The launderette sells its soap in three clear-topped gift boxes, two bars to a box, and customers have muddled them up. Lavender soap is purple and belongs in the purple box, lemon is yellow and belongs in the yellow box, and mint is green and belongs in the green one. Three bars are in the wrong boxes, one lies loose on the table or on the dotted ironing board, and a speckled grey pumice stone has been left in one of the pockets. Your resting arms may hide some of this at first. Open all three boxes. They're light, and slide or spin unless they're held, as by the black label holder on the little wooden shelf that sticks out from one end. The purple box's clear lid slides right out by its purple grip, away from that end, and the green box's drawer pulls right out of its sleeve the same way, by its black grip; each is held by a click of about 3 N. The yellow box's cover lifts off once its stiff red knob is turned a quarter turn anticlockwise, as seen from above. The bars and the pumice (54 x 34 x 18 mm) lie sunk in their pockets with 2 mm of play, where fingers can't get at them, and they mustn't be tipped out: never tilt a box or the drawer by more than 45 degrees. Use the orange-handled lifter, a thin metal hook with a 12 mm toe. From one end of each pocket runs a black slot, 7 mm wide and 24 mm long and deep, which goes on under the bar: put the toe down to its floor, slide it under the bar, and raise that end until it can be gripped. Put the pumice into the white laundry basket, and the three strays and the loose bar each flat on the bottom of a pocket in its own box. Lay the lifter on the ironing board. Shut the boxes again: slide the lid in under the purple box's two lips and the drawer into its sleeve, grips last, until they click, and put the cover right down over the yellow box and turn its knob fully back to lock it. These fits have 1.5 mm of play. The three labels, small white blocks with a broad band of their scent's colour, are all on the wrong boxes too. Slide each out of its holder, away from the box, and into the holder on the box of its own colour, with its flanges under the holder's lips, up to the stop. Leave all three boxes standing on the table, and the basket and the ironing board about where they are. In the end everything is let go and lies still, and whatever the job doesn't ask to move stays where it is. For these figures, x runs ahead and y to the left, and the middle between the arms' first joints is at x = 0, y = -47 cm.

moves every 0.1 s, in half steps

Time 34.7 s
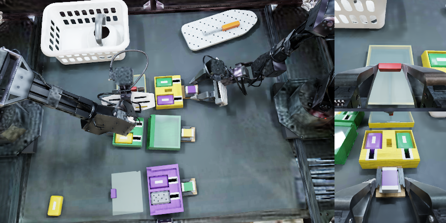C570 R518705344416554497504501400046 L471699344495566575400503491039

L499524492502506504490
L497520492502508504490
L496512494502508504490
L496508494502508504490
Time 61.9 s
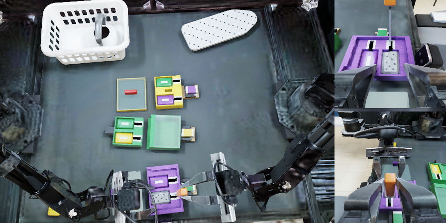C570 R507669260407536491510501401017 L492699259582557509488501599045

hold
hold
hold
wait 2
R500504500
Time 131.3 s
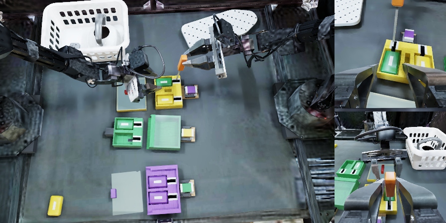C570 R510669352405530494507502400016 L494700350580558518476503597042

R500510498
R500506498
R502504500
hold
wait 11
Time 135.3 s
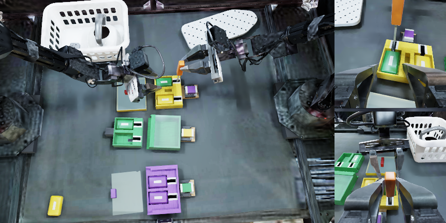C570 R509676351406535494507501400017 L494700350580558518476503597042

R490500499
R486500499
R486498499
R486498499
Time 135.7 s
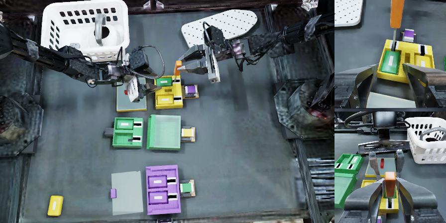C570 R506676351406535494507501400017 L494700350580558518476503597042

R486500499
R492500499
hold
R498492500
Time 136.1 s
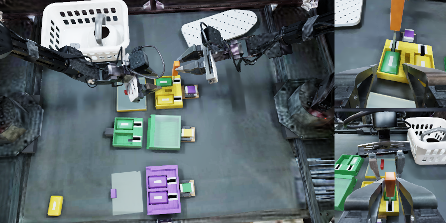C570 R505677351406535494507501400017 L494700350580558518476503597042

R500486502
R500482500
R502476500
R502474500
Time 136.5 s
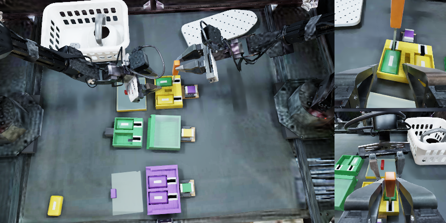C570 R505675351407536494507500400017 L494700350580558518476503597042

R502474502502500506490
R502474502501500508490
R502474502499500508490
R504478504500502506490
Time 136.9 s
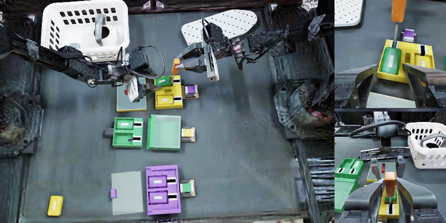C570 R505672350406533493508501400016 L494700350580558518476503597042

R504486504
R504492504
R504492504
R504492504
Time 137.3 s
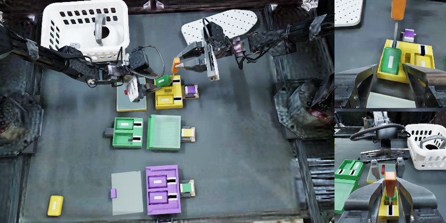C570 R505671350406532494507501400016 L494700350580558518476503597042

R504492504
R504496504
R504498502
R504500502
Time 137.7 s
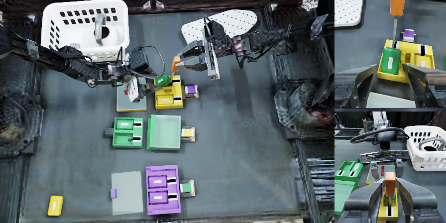C570 R505670351405531494507501400016 L494700350580558518476503597042

R504504500
R502504500
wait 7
L500492500
L500484500
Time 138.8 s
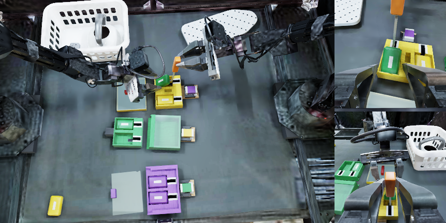C570 R506670351405531494507501400016 L493700350579558518476502597042

L506480502500502494500
L514474503503506484500
L522478504506512472500
L524490508506516466500
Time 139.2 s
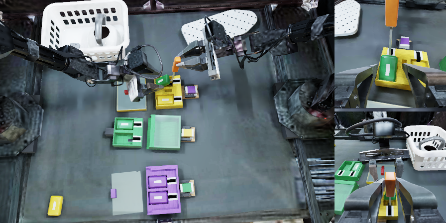C570 R506670351405531494507501400016 L496697349584551516480502598042

L521502510506518466500
L520504507507520464500
L514502505504514476500
L510496507503506488500
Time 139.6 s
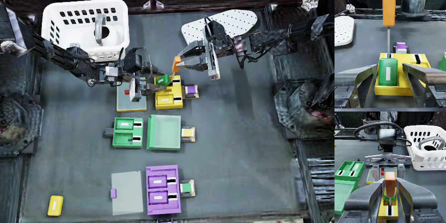C570 R506670351405531494507501400016 L499698350594534507492502600042

L508492507
L506492506
L506492506
L506492506
L504494504
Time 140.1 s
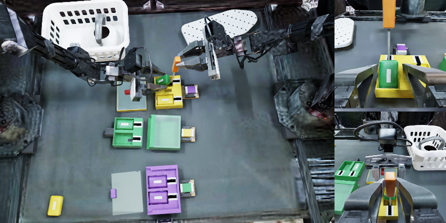C570 R506670351405531494507501400016 L499698350594533507492502600042

L502498504
hold
L500498504
hold
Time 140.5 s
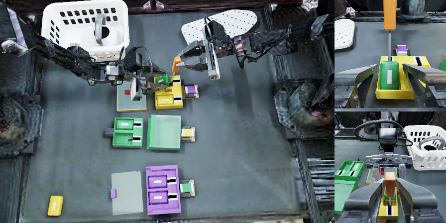C570 R506670351405531494507501400016 L500697350594532507492501600042

hold
hold
L500500500500500500460
L500500500500500500460
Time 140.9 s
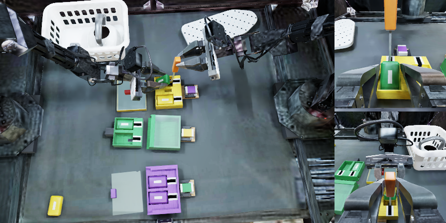C570 R506670351405531494507501400016 L500697351594532507492501600033

L500500500500500500467
L500500500500500500467
L500500500500500500467
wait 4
L500488500
L500476500
R510494501 L500464500
R520486501 L500454500
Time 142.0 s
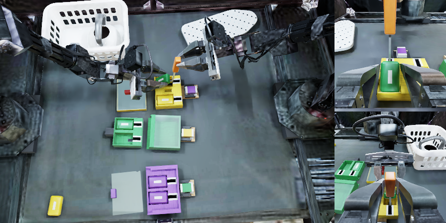C570 R506671351405532494507501400016 L500695350594533507493501600033

R528480502 L494446494
R530476502 L489442487
R520484499 L471454458498498502490
R510492501 L457470427498498504490
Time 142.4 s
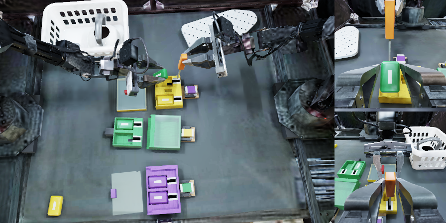C570 R510667352405531494507501400016 L497686349594533509490501600033

R504498496 L447488396495500508490
R502496498 L442498386495502510490
L438502387497504512490
L434506389497506512490
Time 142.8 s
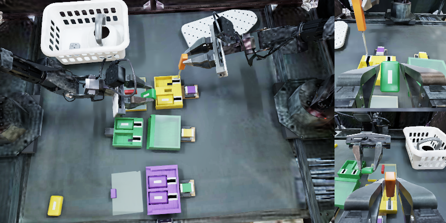C570 R510667351405531494507501400016 L488685330592538507492502600033

L432508389497508512490
L432510389497510512490
L432514389499512512490
L431518391499514514490
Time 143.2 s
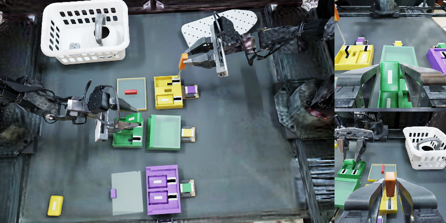C570 R510667351405531494506501400016 L478686311590543501498501600033

L447534420499510512490
L461548449497504508490
L477540480
L483526491
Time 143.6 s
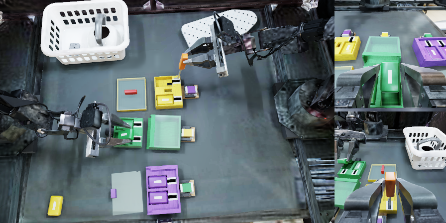C570 R510667351405531494506501400016 L473690303590545498501502600033

L486516495
L486516495
L486516495
L486516495500502506490
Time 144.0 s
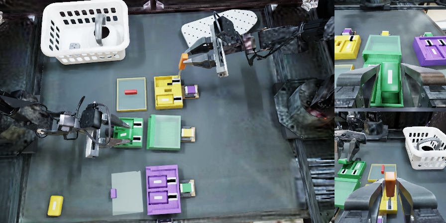C570 R510667351405531494506501400016 L472691303589545499500502600033

L490510495
L496506498
L496504498
L496504500
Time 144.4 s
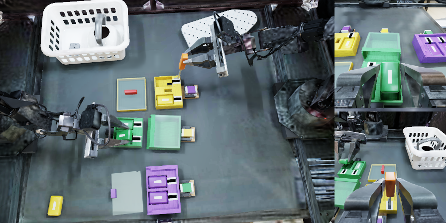C570 R510667351405531494506501400016 L472692302589546498501502600033

hold
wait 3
L500504500
L498510500502500502490
L498514500
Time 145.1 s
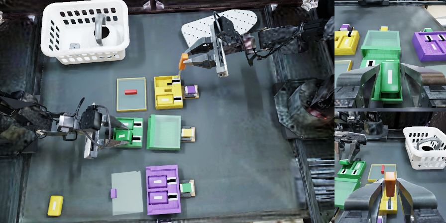C570 R510667351405531494506501400016 L471693302588547498501502600033

L498516502
L500514502
L502514502502498496490
L504512502502498504490
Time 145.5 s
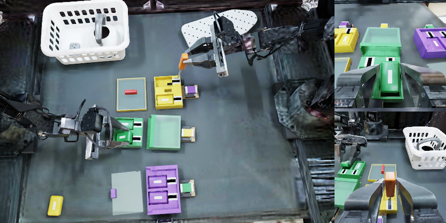C570 R510667351405531494506501400016 L471696302588548499501501600033

L504510500501498512490
L504506502501498520490
L512494499501498520490
L510494501500498522490
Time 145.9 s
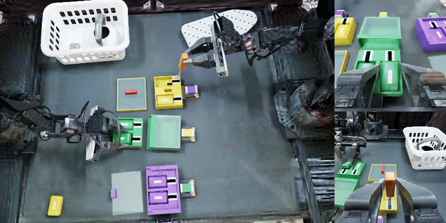C570 R510667351405531494506501400016 L470699302580559499501500600033

L510494503498498524490
L512492503498498522490
L510492503498498522490
L510492505497496514490
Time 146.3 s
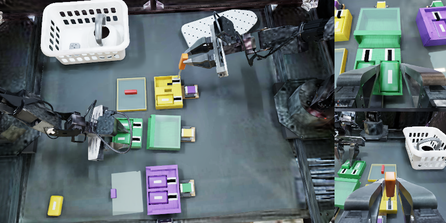C570 R511667351405531494506501400016 L470700301571571500502498600033

L508492503496496506490
L510490505496496500490
L510490505
L510490505
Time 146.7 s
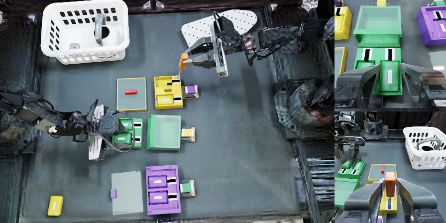C570 R511667351405531494506501400016 L470700301569572499501500600033

L510490505
L508492505
L508492505
L508492503
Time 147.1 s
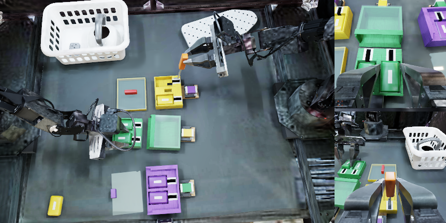C570 R511667351405531494506501400016 L471699302569572500500500600033

L506494500
L504494500
hold
hold
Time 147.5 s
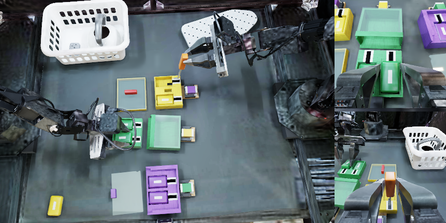C570 R511667351405531494506501400016 L471699302570572499500500600033

hold
hold
R505484510508504499490 L498500498
R508468523516506495490 L494502500
R512478533535512486490 L494500500
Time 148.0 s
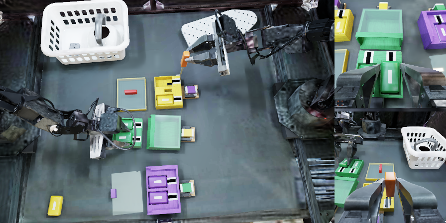C570 R512665352406533497505505400016 L471698302570571500500500600033

R513496545550518477490 L490502499
R515512549552520468490 L486506499
R516520551547520461490 L482510499
R516522555541518455490 L480510499
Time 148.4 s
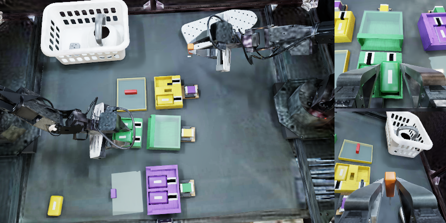C570 R516669362417551522498537407016 L471698302571571500499501600033

R516522557537516453490 L480510499
R516520557538514449490 L480510497500502502514
R516524555536514444490 L480512497500502504509
R516526551526514442490 L484510497502502504506
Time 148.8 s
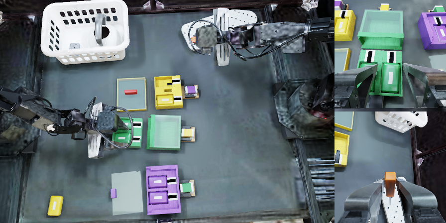C570 R520673371436565541504555417016 L470698302571570500499501600042

R514526551522512441490 L482510497
R516526551514512439490 L482492497
R516526551508514436490 L484474497
R517524547501514436490 L484464495
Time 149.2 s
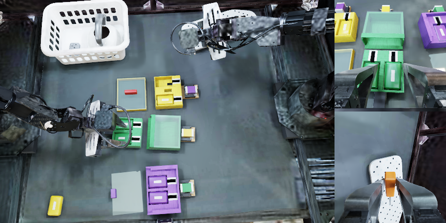C570 R525679382473581552523558422016 L469694304570571501500498600042

R515522545494514437490 L486460493
R515522547486514439490 L487462487494498502500
R518522551480516440490 L487464483492496501500
R522520554472518444490 L469474458494516500520
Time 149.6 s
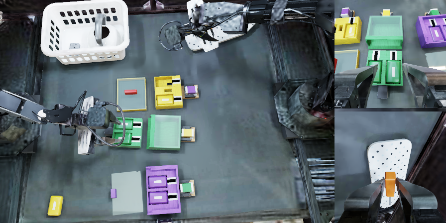C570 R528685389510589545537538415016 L466688303570572501502497600046

R522520552468516448490 L452484436494536498520
R521520546459514453490 L434502419498556500511
R517518539453512457490 L424516414502566502500
R512524533466510472490 L418520410504572500500
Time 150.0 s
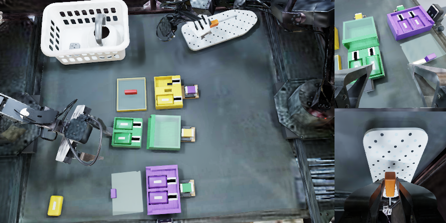C570 R532690396539590520537505407016 L456686291568570479533496594061

R510530529483506487490 L416522410504572500500
R503516516494502498490 L416522410502570500500
R499502510 L416520410500568502500
R497492508 L418520414502568506500
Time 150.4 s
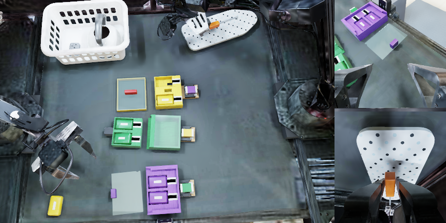C570 R533694397543589514535498406016 L443688276556570455568493573061

R495490508 L416522416503572510500
R497490508 L419522424509572515500
R499490508 L425520427513570515500
R499492508 L433516431517568513500
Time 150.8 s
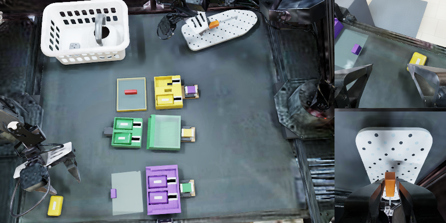C570 R532694398543589515536498407016 L431690263529576441592494539061

R500494506 L436516435521568514500
R500494502 L444520444525566514500
R500496500 L451526450529562514500
R498496502 L463540461519540509500
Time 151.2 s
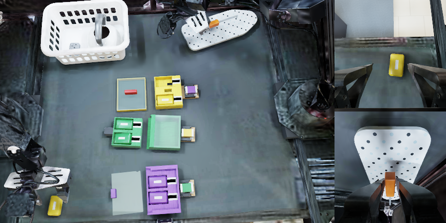C570 R532694398542589515536498407016 L422694254503585447600498503061

L472554468510520505500
L485540481502506504500
L491522489
L490512495
